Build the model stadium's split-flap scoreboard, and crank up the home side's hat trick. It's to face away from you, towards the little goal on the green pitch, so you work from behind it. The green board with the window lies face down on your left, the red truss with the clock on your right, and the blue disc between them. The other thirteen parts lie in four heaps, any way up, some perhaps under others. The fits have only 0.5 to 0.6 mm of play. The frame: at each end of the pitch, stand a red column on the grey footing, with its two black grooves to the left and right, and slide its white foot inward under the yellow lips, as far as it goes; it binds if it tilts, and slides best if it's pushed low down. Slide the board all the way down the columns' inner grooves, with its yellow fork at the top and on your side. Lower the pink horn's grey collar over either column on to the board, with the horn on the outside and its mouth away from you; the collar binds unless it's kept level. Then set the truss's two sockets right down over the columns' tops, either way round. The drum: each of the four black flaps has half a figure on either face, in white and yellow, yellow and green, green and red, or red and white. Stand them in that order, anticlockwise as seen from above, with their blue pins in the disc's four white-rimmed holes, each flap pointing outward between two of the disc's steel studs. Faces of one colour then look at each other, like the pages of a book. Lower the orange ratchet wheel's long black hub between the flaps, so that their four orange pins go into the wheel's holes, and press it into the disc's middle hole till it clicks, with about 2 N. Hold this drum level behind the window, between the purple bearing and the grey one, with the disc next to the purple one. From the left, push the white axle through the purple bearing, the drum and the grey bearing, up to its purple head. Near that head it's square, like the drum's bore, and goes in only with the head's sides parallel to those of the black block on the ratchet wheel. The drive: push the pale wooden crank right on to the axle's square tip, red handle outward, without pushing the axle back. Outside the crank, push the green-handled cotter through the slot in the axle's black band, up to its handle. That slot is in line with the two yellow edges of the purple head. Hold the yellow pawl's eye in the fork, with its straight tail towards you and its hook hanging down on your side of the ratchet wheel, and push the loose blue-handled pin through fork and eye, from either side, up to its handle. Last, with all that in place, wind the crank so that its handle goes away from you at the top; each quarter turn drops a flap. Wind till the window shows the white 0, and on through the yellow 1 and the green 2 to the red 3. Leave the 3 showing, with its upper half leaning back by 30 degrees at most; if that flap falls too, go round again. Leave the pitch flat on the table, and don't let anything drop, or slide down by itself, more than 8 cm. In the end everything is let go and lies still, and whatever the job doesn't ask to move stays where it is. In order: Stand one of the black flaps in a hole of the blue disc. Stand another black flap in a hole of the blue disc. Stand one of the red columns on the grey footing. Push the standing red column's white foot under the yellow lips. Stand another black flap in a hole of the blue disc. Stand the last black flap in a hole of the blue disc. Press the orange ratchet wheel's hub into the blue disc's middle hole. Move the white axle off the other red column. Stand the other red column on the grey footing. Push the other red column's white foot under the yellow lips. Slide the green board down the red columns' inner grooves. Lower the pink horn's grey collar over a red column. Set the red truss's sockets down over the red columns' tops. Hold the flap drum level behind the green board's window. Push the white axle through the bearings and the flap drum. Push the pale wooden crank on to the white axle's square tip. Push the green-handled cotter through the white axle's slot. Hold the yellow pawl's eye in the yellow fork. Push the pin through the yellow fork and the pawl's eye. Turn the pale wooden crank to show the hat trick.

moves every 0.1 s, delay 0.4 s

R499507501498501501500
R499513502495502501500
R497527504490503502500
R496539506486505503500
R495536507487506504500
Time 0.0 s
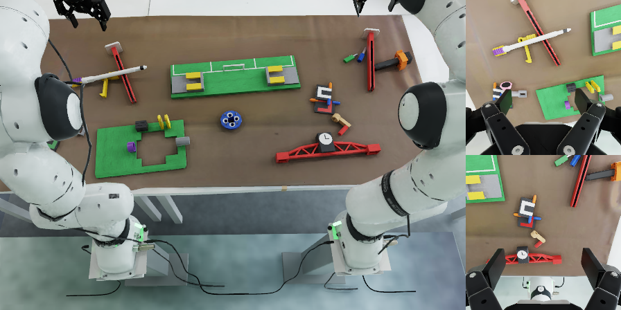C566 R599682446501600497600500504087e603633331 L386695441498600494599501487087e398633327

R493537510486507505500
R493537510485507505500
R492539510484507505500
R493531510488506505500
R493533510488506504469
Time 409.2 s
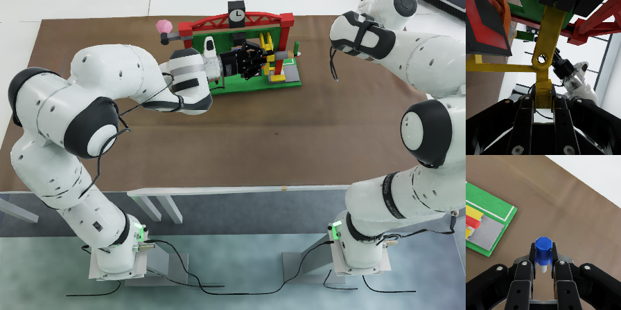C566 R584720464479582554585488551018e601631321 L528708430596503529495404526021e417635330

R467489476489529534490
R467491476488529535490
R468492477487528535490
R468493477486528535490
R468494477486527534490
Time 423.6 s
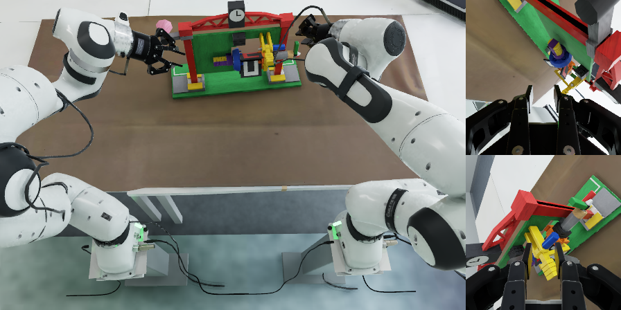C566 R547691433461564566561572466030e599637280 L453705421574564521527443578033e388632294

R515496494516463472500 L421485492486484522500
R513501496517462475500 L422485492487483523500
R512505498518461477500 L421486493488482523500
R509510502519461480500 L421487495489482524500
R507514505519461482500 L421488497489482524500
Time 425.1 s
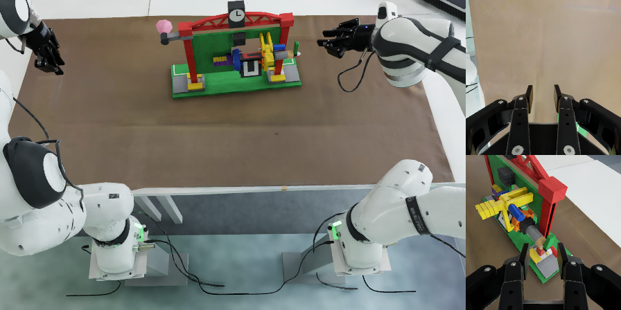C566 R564700438428551546547488587035e644643300 L367699407501600501490499599033e398631290

R490554535525465523500 L504496504
R490562538525467524500 L502498503
R490562538522472523500 L501499502
R491561538519476522500
R493550532514483518500
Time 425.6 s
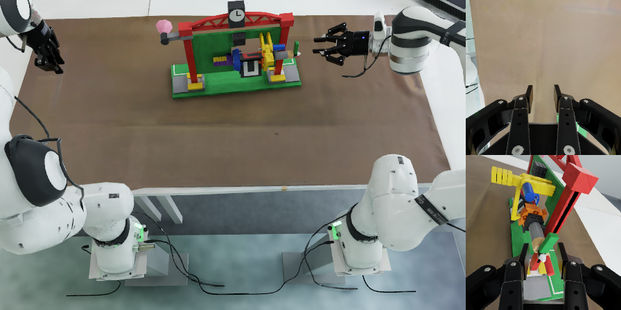C566 R563717446406530518507466594035e661658329 L367698407500600501490499600033e399631291

R497538527511488514500e496586543
R500524518507493508500e497558524
R503512511505496504500
R504506505504497501500
R503504502503497499500
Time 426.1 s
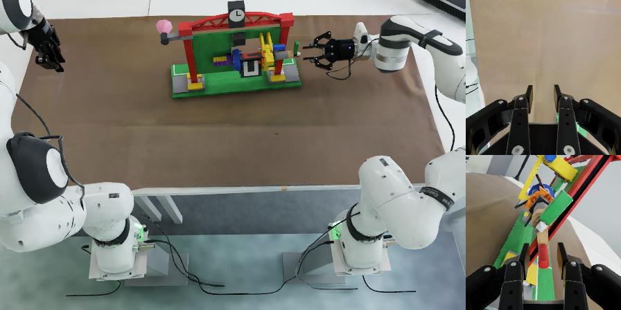C566 R559738457400504491490446583035e667690358 L368698408499600500491500600033e399631293

R501505500503497498500
R500507500503498498500
R500507500
R499505501
R498504501
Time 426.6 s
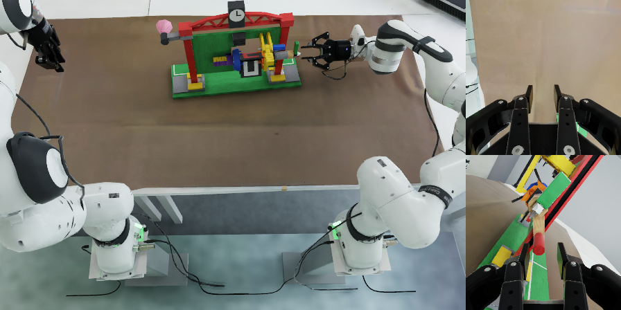C566 R559741461401498488492442581035e666702363 L368698408499600500491500600033e399631293

R499503501
R499502501
hold
hold
hold
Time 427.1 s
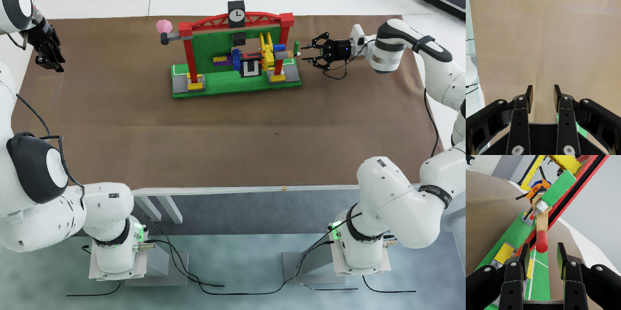C566 R559742461401500487489440580035e666703363 L368698408499600500491500600033e399631293

hold
hold
hold
R502494497501499497500 L505504501501499498500
R503488494502499494500 L510508504501499497500
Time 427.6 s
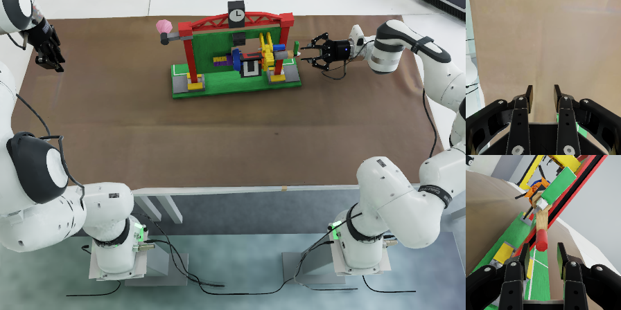C566 R559743461401499487490441580035e666703363 L368698408499600500491500600033e399631293

R506472488504499487500 L523519509502498493500
R510458482506499480500e506444474 L536529516503497489500
R512443472508498471500e502419461 L550541523504496485500
R512435464509499465500 L558550528504496483500
R507437460512499461477 L561554531504495482487
R501444458514500458477 L562556533504495482487
R490462462517501457465 L561556533503495481473
R481476466520501457480 L561555533503495481486
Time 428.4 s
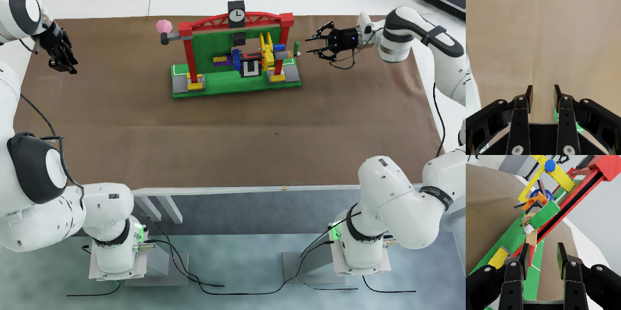C566 R562728459402512484480434573035e667693358 L377704411510599503489498599033e398631293

R469502476522503459487 L559554533503495481481
R461521484524505461500 L558554533504496482494
R459541492523507465500 L557555533503496482494
R461552496522508469500 L556555533503496482500
R473553498516508476500e453465484 L555555533503496482500
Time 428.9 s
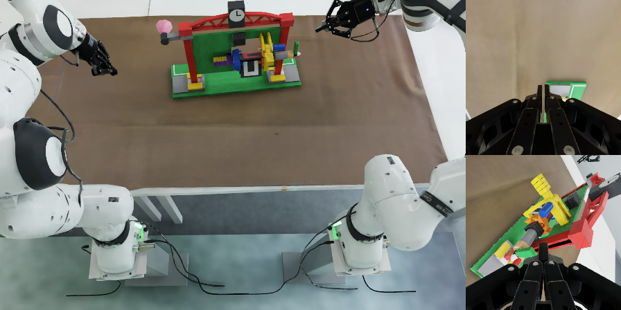C566 R561700447417555492450431552000e660662341 L400723422532594509483496599005e397630302

R483549500512508482500 L554556534503496483500
R495538500506506488500 L554557535503496483500
R503528499502505493500 L554557537503496483500
R506522498499505496500 L550553537502496485500
R507519498499504497500 L545550536502496487500
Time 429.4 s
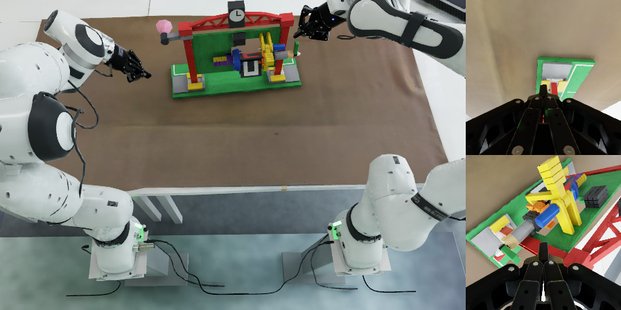C566 R545705445441579517429439534000e645645331 L424740432555583515478497598000e398631318

R505519497499504497500 L533540531502497491500
R503519496498504497500 L524531526502497493500
R502517496498504498500 L513520520501498496500
R501512498499503498500 L506511515501498498500
R501507500 L502506511
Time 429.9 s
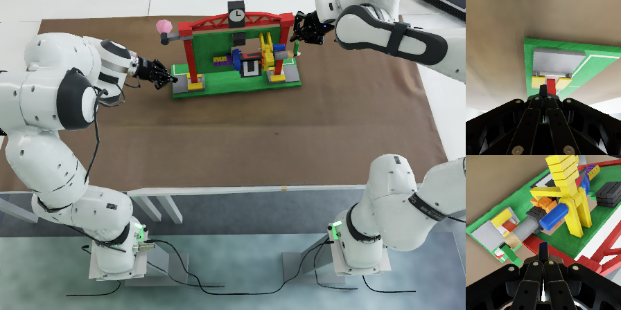C566 R544708446446581522426441532000e640642330 L444757441571568519474500597000e403636337

R501502501 L500504508
L500505507
R500498501 L500506506
R500497501 L500506505
R500497501 L500506504
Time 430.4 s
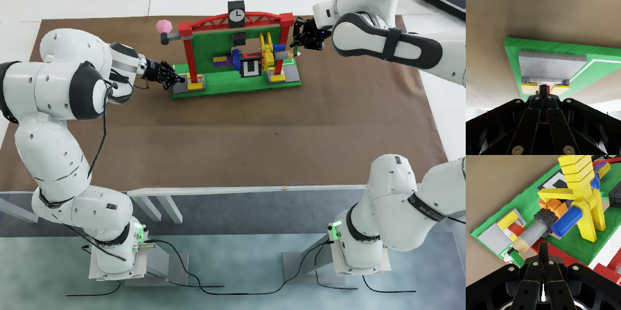C566 R545713444448582523426443535000e639641330 L448762446573566520474500597000e404640345

R500497501 L499505504
R500497501 L499503503
R499497501 L499501502
R499498500
hold
